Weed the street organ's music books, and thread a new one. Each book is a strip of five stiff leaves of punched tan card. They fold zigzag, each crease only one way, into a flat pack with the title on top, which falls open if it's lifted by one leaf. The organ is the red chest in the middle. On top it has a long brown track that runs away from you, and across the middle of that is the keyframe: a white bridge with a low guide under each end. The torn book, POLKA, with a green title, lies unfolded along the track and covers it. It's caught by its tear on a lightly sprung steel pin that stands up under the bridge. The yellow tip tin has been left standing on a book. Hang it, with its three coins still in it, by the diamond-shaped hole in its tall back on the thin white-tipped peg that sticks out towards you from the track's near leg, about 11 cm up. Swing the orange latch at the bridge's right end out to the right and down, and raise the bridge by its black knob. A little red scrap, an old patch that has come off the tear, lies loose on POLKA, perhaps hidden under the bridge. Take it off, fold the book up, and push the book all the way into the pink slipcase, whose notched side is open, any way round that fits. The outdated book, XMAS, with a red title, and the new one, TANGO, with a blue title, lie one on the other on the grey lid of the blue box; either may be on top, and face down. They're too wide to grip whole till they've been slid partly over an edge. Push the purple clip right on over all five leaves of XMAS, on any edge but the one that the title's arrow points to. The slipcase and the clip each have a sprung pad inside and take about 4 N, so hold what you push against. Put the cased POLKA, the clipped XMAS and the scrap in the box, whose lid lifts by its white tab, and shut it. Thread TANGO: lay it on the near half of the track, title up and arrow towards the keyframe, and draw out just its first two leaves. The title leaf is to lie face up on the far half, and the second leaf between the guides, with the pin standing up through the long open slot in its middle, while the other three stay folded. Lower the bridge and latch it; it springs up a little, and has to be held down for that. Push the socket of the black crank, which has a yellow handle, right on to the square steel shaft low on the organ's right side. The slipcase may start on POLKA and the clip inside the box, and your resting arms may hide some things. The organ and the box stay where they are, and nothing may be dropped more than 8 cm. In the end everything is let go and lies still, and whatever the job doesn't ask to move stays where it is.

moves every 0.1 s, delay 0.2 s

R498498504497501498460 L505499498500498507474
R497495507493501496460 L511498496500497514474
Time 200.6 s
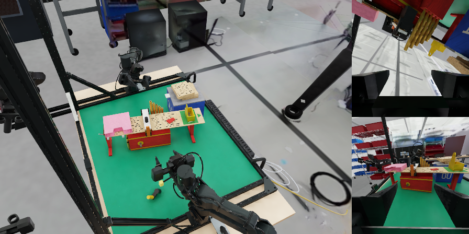C545 R491718411454507589589511545080 L457708514555492417577545546080

R493491513489503495460 L518496494499494523485
R489491518485504494460 L522498491499493528500
R486489524483505492464 L525497488498491531500
R485490528481506490479 L527497487498489531500
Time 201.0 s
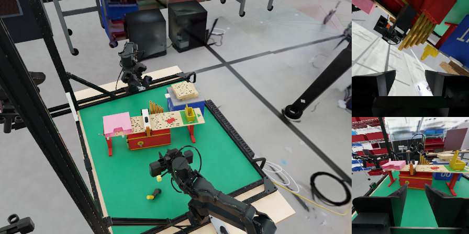C545 R489715415458520588591510541028 L462707512561505421561561551055

R481490531480505490500 L528497485498488531500
R480491534480506490500 L529498485498488531500
R479492536480506490500 L529499485498487531500
R478491536480506491500 L528500484498487531500
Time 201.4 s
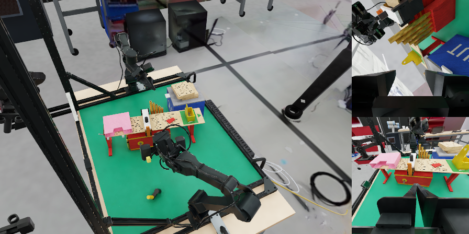C545 R483712426470549582595506531000 L474706507565531431521580556055

R480493534482506492500 L528501484497486531500
R481493532484506493500 L528501485497485531500
R486495525488504495500 L529501485496484530500
R489497518492503497500 L529501485496483529500
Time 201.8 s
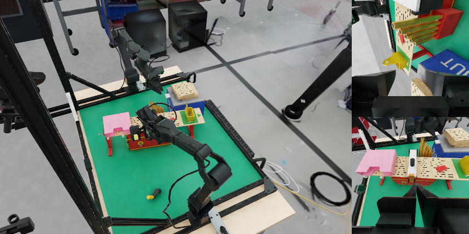C545 R474708440484572568598502522000 L486707500558557442474580554055

R494500509496501498500 L528502485496483529500
R498500502 L528501485495482529500
L528502485495481529500
L528502486495480528500
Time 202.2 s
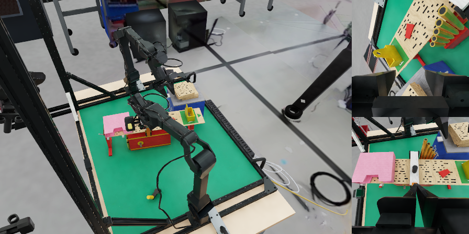C545 R471707447489578561598499518000 L498708495544575451433564538055

L527502485495480527500
L527502485495480527500
L525503486495480526500
L523502487495480524500
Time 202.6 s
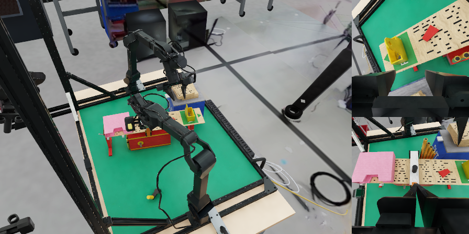C545 R471707447489579561598499518000 L510710489526586456407534511055

L518503491496484518500
L513503494497488514500
L506502497499495507500
L502500499
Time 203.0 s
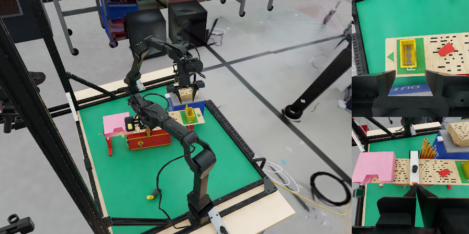C545 R471707447489579561598499519000 L518711485512589455401505485055

hold
hold
hold
L500509497500499501500
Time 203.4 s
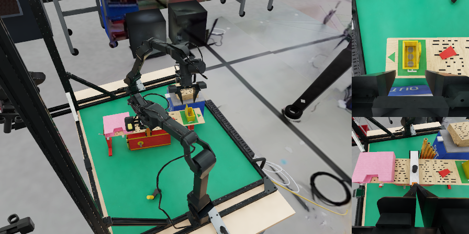C545 R471707447489579561598499519000 L519712485509589455402501482055

L501517494
L501521492
L501519492
L501517492
L502516493
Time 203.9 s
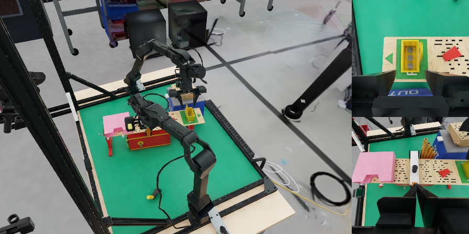C545 R471707447489579561598499519000 L519718482509589455402501481055

L501509496500499501460
L500503499500499501460
L500500500500500500460
L500500500500500500466
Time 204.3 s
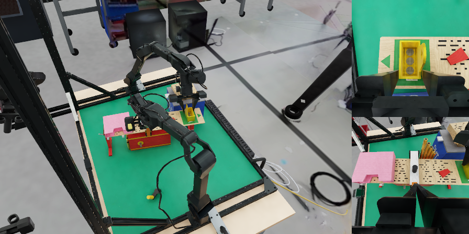C545 R471707447489579561598499519000 L520723480509589456402500481039

L500500500500500500466
L500500500500500500466
L500490500
L500480500
L500476500
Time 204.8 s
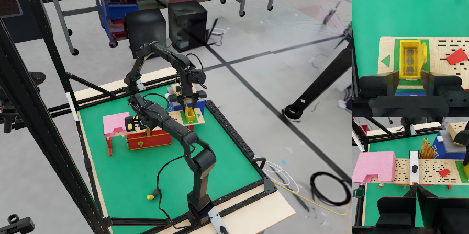C545 R471707447489579561598499519000 L520722480509589456402500481036

L500479501
L500489500
L500497500
hold
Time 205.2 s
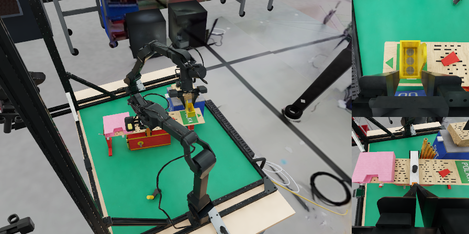C545 R471707447489579561598499519000 L520714480509589456402500481036

hold
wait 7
R499508507 L494504505500508500490
R498517514499501500500 L487509511501516500490
R498522513 L477507519501526500490
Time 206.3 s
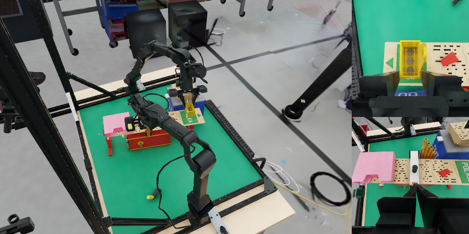C545 R471708447489579561598499519000 L519714481508589456402500482036

R498520508 L470502524500532499490
R501512492505500501500 L461491531499534499490
R504506478510500502500 L456483537499533499490
R505509473512500502500 L451488539499529499490
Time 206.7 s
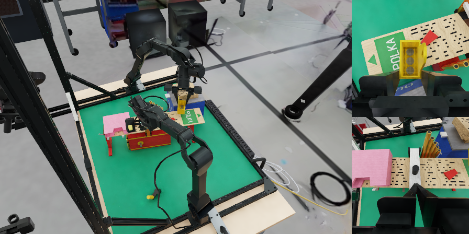C545 R470715450489578561598500518000 L510716488491589456402500519036

R505513474512500502500 L448499539500525499490
R505519477513500502500 L445512532501523499490
R504522480513500503500 L443519526501522500490
R502526487513500503500 L443527519501523500490
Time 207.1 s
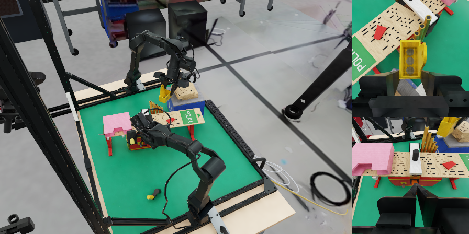C545 R472719440487567573598499518000 L490713503475589462417501555036

R501528492513501503500 L444531515501524500490
R500528499514501502500 L446536512501524500490
R500528504513500502500 L448538511501524500490
R499523508511500502500 L452543511500527500490
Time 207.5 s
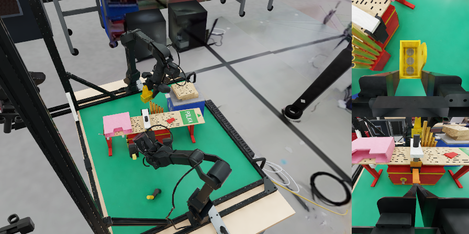C545 R473729435485552584598500518000 L467723510464589473439499579036

R499518510510500502500 L457546512500529500490
R498513510508500501500 L472545511500532500490
R499510510506500501500 L486541510500532500490
R499505505 L495531506499526500490
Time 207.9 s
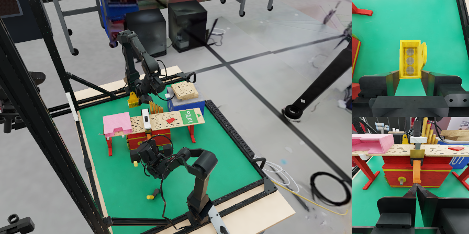C545 R472738439483538591598500518000 L449740514456589488473499596036

R500502501 L499522505500520500490
L501510502500510500490
L500503501500503500490
hold
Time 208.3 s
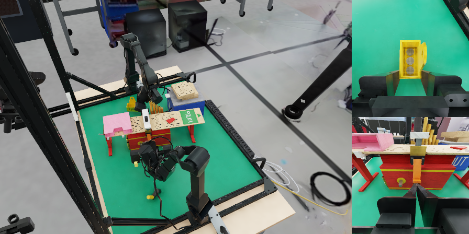C545 R472740440483534592598500518000 L446752516455589503507500600036

hold
hold
R504497488 L501507500
R506492476 L501515500
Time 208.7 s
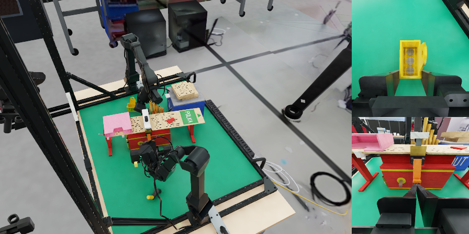C545 R472740440483534592598500518000 L446752516455589504508500600036

R485495480501495500500 L500516500
R462499489502489500500 L500513500
R446504501503485500500 L500506501500500500520
R442508509503484500500 L500502500500500500520
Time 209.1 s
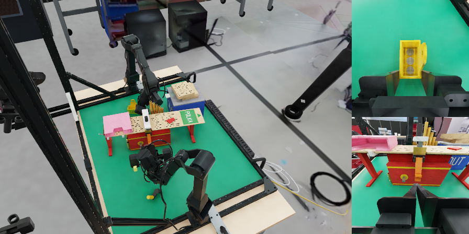C545 R469738434479533592598500522000 L446757516455589503508500600036

R440510512504485502500 L505488500500501499517
R439510511505485503500 L510475501
R442510510506486503500 L498471510499507488500
R445509510506487503500 L482473518498513478500
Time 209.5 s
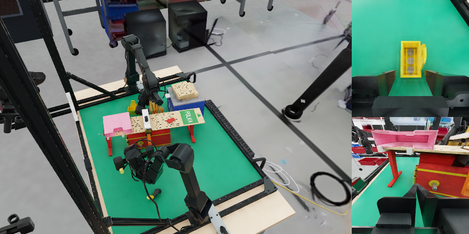C545 R445742437460529587591500542000 L447755516455589504508500600054

R458508507504490503500 L473485515501510475500
R469506505503493503500 L474494505502504476500
R484503502502496501500 L473500501503500477500
R494500501 L475502498501499478500
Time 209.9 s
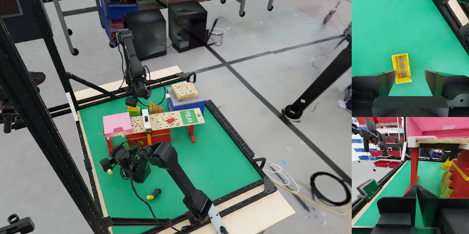C545 R426746441445522581583500556000 L440746521481598508521496598054

L477506499500498476500
L479510499499498474500
L486516498496496469500
L491520497494494466500
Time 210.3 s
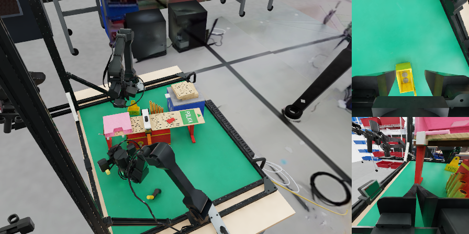C545 R423747441443521579581500558000 L430747521515599509518488598054

L497517495491495465500
L501512494488496465500
L505503495490499466500
L506497496493501467500
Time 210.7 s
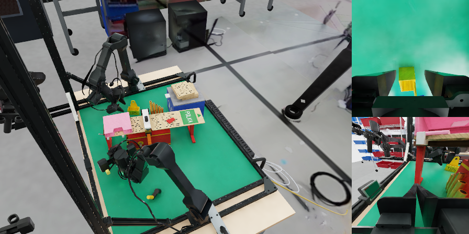C545 R423747441443520579581500558000 L426754519557582502507493600054

L505495497496502474500
L503494497498503480500
L501497498499501490500
L500499499500500496500
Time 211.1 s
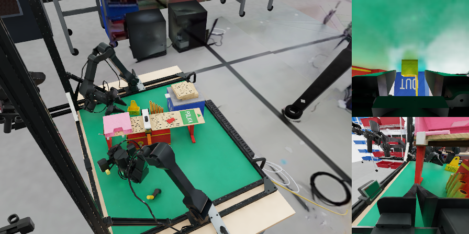C545 R423747441443520579581500558000 L428753518585552494507500600054

hold
hold
hold
hold
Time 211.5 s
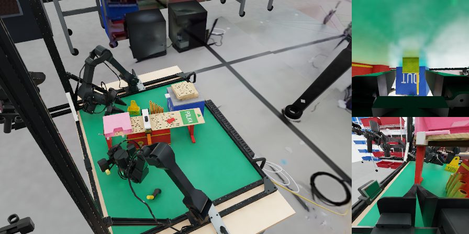C545 R423747441443520579581500558000 L428753517588547493508500600054

L509504500
L519509501
L522510500
L519510498
L510505499500501500460
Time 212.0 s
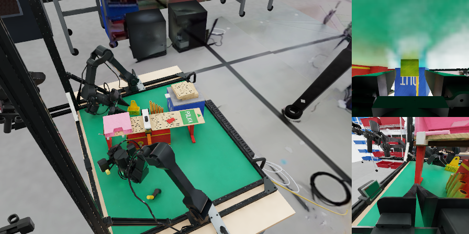C545 R423747441443520579581500558000 L432755517588547494507499600054

L503501500500501500460
L500500500500500500460
L501500500500500500466
L500500500500500500466
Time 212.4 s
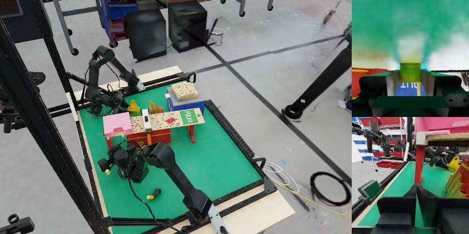C545 R423747441443520579581500558000 L436757517588547493509499600036

L500500500500500500466
L501490500
L501481500
L500478500
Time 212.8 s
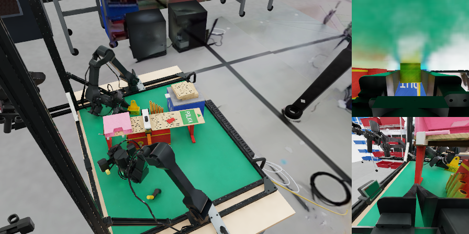C545 R423747441443520579581500558000 L436756517588547493508499600036

L500479500
L500488500
L501496500
hold
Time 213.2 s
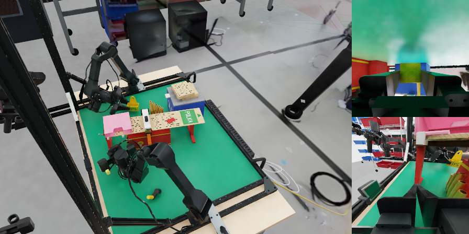C545 R423747441443520579581500558000 L436749517588547493508499600036

hold
hold
L496501490500507500490
L492504480500515500490
L486506467499524499490
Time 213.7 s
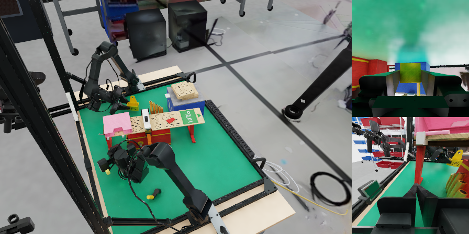C545 R423747441443520579581500558000 L436748517588547492509499600036

L482507459499529499490
L478505456499529500490
L477502458500527500490
L477498460500524501490
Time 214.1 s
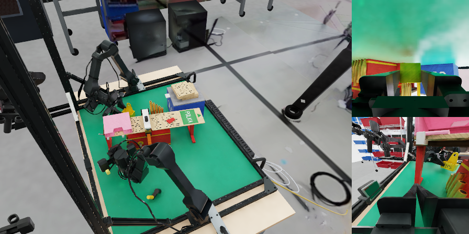C545 R423747441443520579581500558000 L429751504580547464541500591036

L476496462500523502490
L475495464499522502490
L474495466498522501490
L468494464499525500490
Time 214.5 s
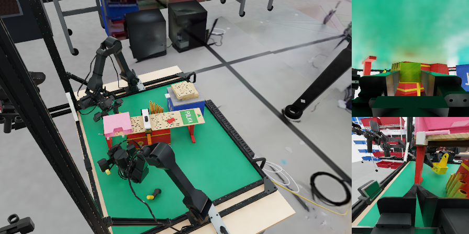C545 R423747441443520579581500558000 L420751488563549439569500572036

L461494462500529500490
L457490460500531499490
L456487460499531497490
L471484457498521497490
